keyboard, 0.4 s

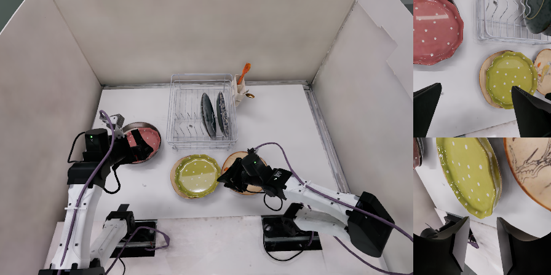R 63 866 326, -59 71 39, 65 70 -30, 37. L -244 734 391, 29 61 74, 92 -39 -4, 90. Camera 968, 0 86 52, 100 1 0

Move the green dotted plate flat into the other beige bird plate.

R> a15 f19 w3 k2 l3
